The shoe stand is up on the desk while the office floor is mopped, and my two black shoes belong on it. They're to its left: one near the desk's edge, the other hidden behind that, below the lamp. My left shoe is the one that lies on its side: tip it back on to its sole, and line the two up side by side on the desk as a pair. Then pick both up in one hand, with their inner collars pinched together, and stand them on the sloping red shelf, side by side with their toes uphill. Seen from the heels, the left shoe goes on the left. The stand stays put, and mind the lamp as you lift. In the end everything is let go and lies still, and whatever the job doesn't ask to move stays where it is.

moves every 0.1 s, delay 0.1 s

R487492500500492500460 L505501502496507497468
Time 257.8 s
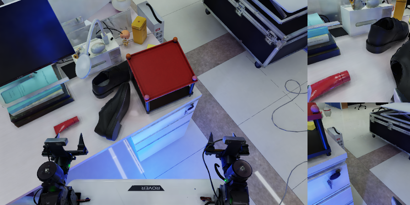C563 R567697316502524597600507497088 L413695315497520598600501502089

R473484500500485501460 L509501504493513494468
R477485500501487501472 L511496503496512495480
R477485500501487501491 L512494503496513495500
R472481501501484500500 L510498503492514494500
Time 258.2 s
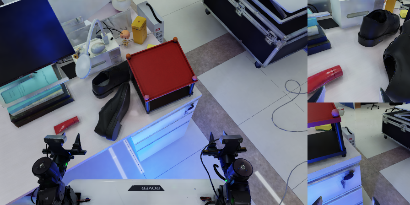C563 R561693316489524597599508509048 L414697316508528596600494493057

R477483501502487500500 L509497503495511496500
R477481501503487500500 L510498502494511496500
R472479500502485500500 L509501503490512494500
R465474500503481501500 L508503504487514491500
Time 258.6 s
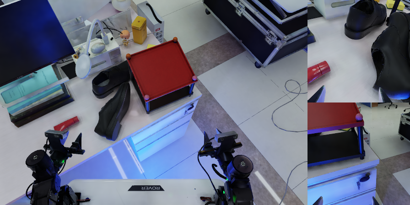C563 R552688317473524593596509526048 L416698317523538590597485482057

R465475500503481501500 L509503504486514491500
R465476500502481501500 L509502504487514490500
R465475500502481501500 L510502504487513490500
R465475500502481501500 L511502503486513489500
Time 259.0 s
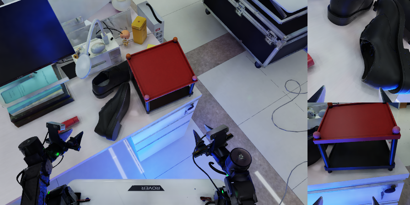C563 R539680316452523585587510548048 L418700319541550576591468472057

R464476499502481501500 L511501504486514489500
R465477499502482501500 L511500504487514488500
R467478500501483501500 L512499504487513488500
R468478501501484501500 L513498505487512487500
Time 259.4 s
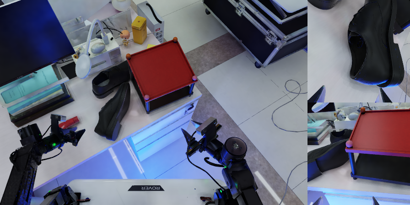C563 R526673316433522571574511566048 L421701322558556559580450467057

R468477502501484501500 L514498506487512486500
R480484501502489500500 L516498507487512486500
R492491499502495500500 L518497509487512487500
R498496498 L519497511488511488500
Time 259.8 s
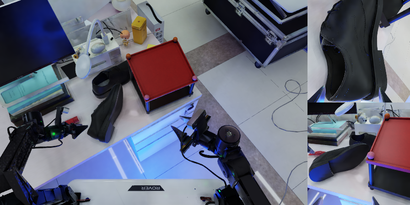C563 R517667317423522560563511577048 L424702326573555540567433468057

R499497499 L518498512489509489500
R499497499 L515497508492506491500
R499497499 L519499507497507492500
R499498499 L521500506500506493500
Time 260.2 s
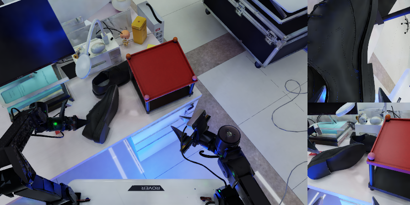C563 R517667317423522560563511577048 L426702330580554527560424474056

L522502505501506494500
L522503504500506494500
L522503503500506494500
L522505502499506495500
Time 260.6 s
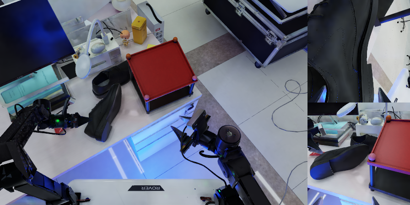C563 R517666317423522559562511577048 L429702333583551524556422473056

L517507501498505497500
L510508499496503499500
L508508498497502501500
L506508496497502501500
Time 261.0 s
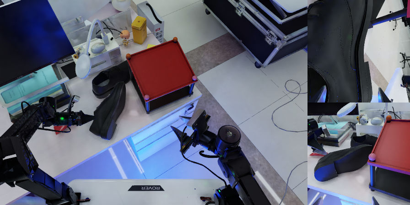C563 R517666317422522559562511577048 L433702335586546522551419471056

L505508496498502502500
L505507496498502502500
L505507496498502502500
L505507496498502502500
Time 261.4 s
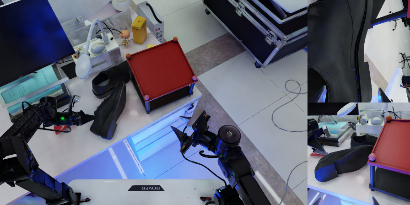C563 R517666317422522559562511578048 L434702335586546522551419471056

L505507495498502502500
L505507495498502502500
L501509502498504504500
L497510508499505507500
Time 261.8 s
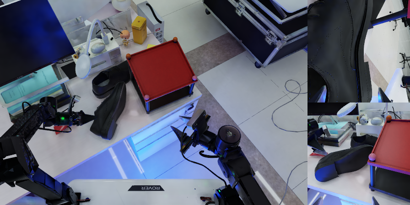C563 R517666317422522559562511578048 L434702335586547521551419472056

L500516506501506510500
L505521501502506511500
L511510496500503505500
L514505495
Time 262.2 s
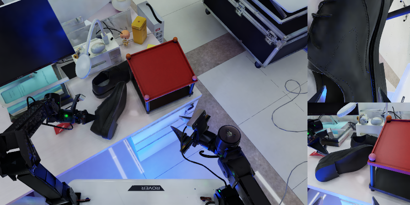C563 R517666317422522559562511578048 L434708337582555516558425468056

L512500496
L509497498
L504497498500500499485
L502497498500500499485
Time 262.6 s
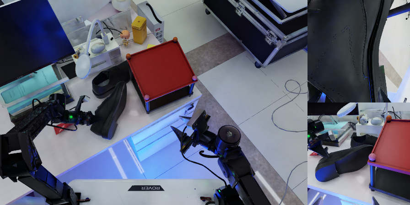C563 R517666317422522559562511578048 L438709336581557516558425468053

L502498498500500499491
L502497498
L501497498
L501497498
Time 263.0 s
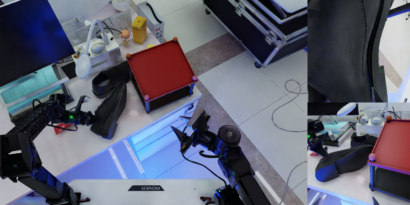C563 R517666317422522559562511578048 L438709336581557516559426468042

L502498498
L503496498500500499486
L505493497500500499486
L507491498500499499479
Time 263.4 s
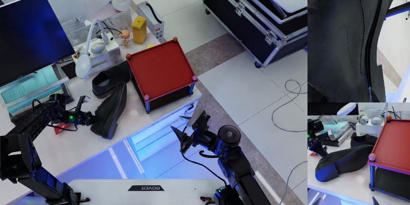C563 R517666317422522559562511578048 L438708335581557516559426468033

L508490498500499499486
L509489498500498501477
L508489499500498503480
L505491500501497509484
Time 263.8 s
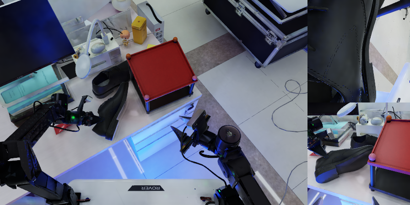C563 R517666317422522559562511578048 L444703333582555515557425467013

L502493502501496513488
L501494502502496515489
L501495502502497515490
L499496503501498510491
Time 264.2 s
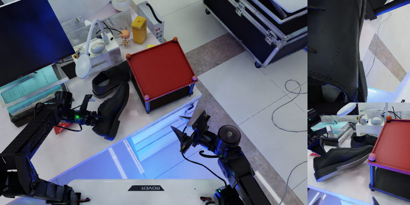C563 R517666317422522559562511578048 L446701332573566517568434467010

L498497504501498504491
L497498504
L498498504
L498498504
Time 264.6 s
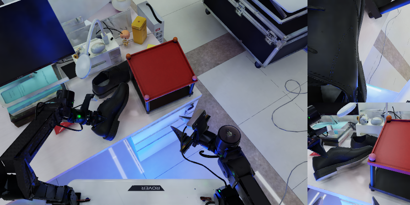C563 R517666317422522559562511578048 L446701332569570517571438467009

L498498504
L498498504
L499498504
L499499503
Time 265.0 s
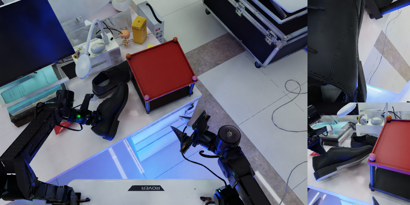C563 R517666317422522559562511578048 L445701332569570518572438468009

L499499503
L500499502
hold
hold
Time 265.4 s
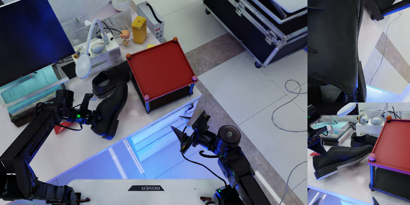C563 R517666317422522559562511578048 L445701333568571519572439468009

hold
hold
hold
L501494492497495505492
L501489485495490510492
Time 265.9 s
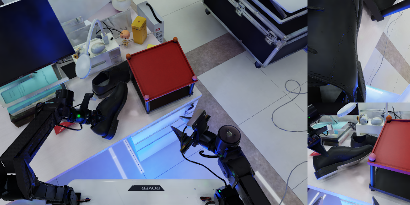C563 R517666317422522559562511578048 L445700333566572521575441469009

L503487478493486513492
L505489475492484513493
L505490476493483513493
L502491479494482513493
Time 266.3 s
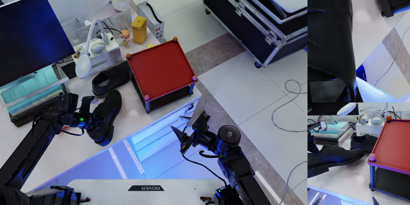C563 R517666317422522559562511578048 L446695326550583525587452486007

L503494482495481514494
L505493484496482514494
L506496488497483514494
L505499490498483515494
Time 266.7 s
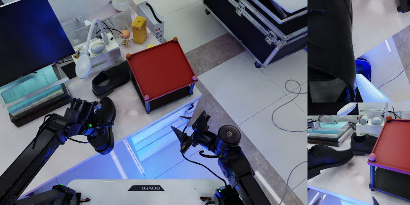C563 R517666317422522559562511578048 L449692318530592527594467506007

L502505495498484516494
L500508498498484517494
L497511503499485518494
L495512506499485519494
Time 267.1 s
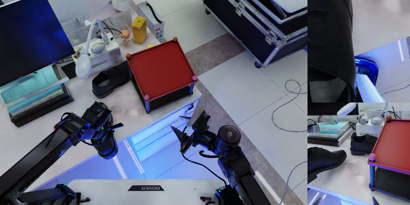C563 R517666317422522559562511578048 L453694315510596525596483523007

L491514512498485521494
L488515516498486522494
L486516523498487521494
L486515525498489520494
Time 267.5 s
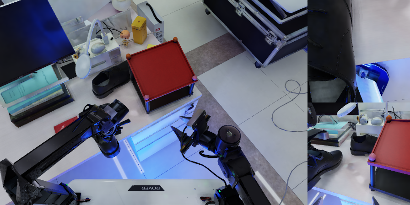C563 R517666317422522559562511578048 L454699319489597519592503539007

L486510520500492516494
L486509515501495513494
L488508512500497511494
L489509511500498510494
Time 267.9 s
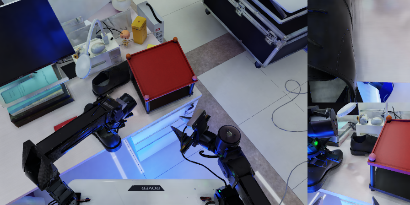C563 R517666317422522559562511578048 L454704326478596515587513547007

L489508509501499510494
L489509508500500509494
L489507506501500508494
L488507504500500508494
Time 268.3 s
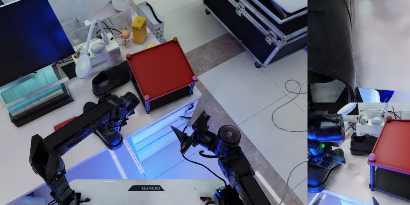C563 R517666317422522559562511578048 L455706328475596514586515549007

L487509502500501508494
L487510501500501508494
L487511501500501508494
L487509501500501508494
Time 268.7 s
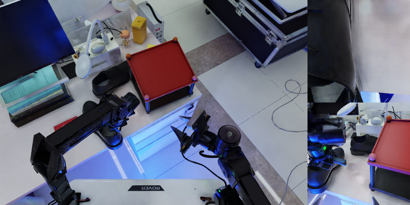C563 R517666317422522559562511578048 L455708328475596513586516549007

L487506501500501508494
L487504502500501508494
L487504502500501507494
L487503502500501507494
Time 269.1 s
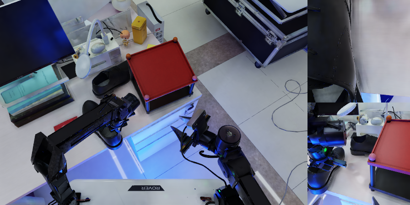C563 R517666317422522559562511578048 L455709328474596513586516549007

L487503501501501507494
L489502500500501507494
L492500499500500505494
L492500499500500505494
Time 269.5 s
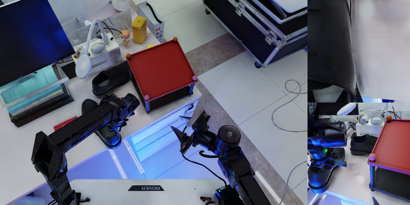C563 R517666317422522559562511578048 L454710329472595514586518548007

L492500499500500505494
L493500499500500504494
L495500499
L497500499
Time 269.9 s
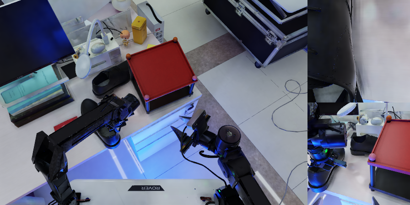C563 R517666317422522559562511578048 L452710329469594514585520548007

L498500498
hold
hold
hold
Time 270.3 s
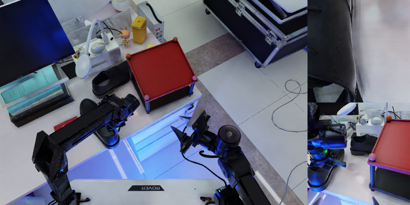C563 R517666317422522559562511578048 L451710329468594514585522548007

hold
L502500499
L502500499
L502500499
L503500500
L501498496501503497494
L499496492502505496494
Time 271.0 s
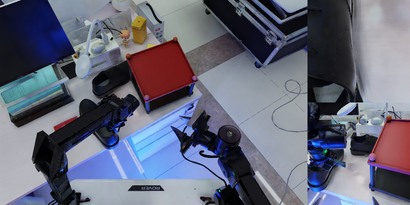C563 R517666317422522559562511578048 L451710329468593514585522548007

L496497489502508495494
L497498490503508494494
L503500496503506494494
L506501500502503495494
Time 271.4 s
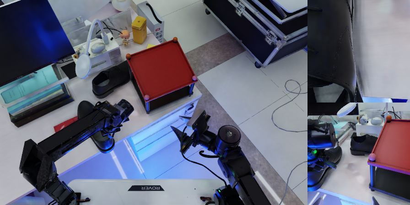C563 R517666317422522559562511578048 L447710324470594517588520542007

L508501503502501495524
L508500503501501495524
L509500503501501495517
L511499505502501494500
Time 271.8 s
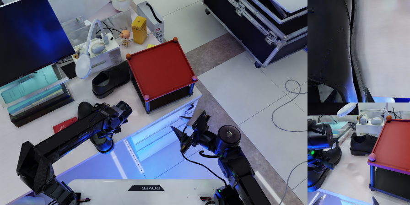C563 R517666317422522559562511578048 L446710323470594517589521541029

L511499505502501494500
L511500504502500494500
L509500502501500495500
L507490496499500498500
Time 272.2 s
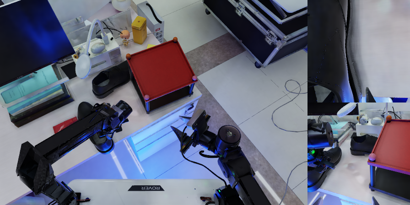C563 R517666317422522559562511578048 L447710324472594519589519541029

L507480492498500499500
L512473500501507500518
L516472509504513500518
L514484520505519502510
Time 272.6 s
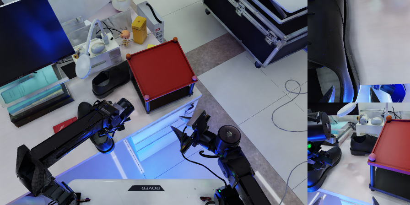C563 R517666317422522559562511578048 L451703324475595521592516537041

L509494525505522504500
L506504530505523506500
L505508532505523506500
L503509534505523506500
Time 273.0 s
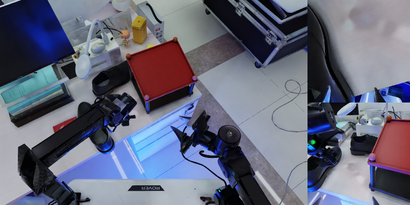C563 R517666317422522559562511578048 L455701333480592532598517512046

L501509535504523506500
L498509536505523506500
L497509536505523505500
L498509535504524505500
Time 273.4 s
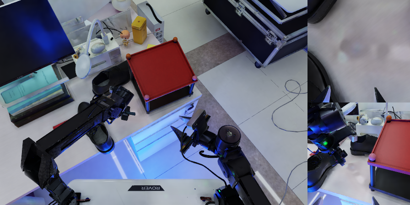C563 R517666317422522559562511578047 L454704347485589543596524483046

L499510535503524505500
L498511532503524505500
L498509530503524504500
L495504528503524504500
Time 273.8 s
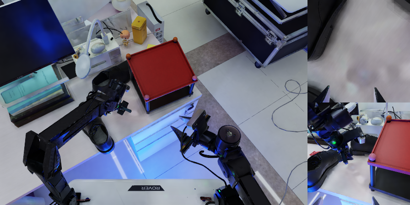C563 R517666317422522559562511578047 L452707357492587548587529460046

L492501527503523505500
L488497529503517506500
L486495528503511506500
L487496524502507505500
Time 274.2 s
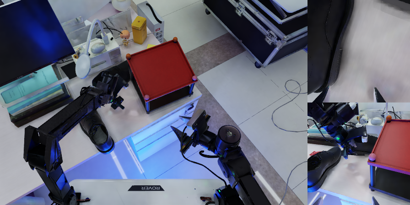C563 R517666317422522559562511578047 L448708367499586551573536442046

L491498517502505504500
L494500514501504503500
L496500513501502502500
L496500513501501502500
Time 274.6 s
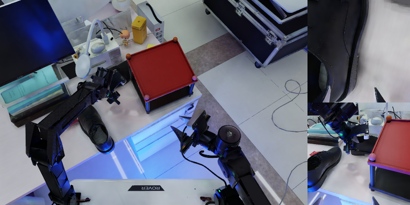C563 R517666317422522559562511578047 L444706374497585553568540439046

L497500510
L497501509500501502500
L496500508
L496501508501501502500
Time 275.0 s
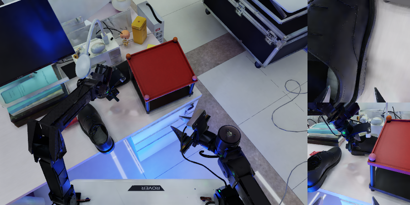C563 R517666317422522559562511578047 L443706377496584553567542438046

L496501508
L497500507
L498499505
L500500503
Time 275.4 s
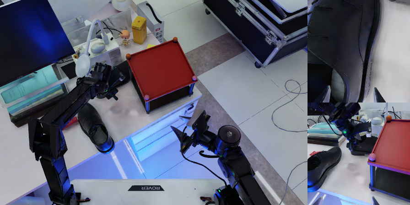C563 R517666317422522559562511578047 L441706379496584554565543438046

L500501502
L500501502
L500500502
L500500502
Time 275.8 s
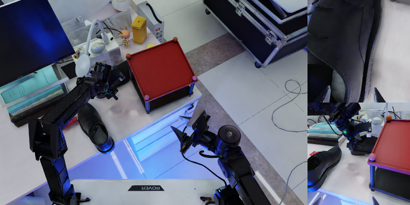C563 R517666317422522559562511578047 L441706379496584554565543438046

hold
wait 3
L499507505500499501500
L498514510500498500500
L497518512
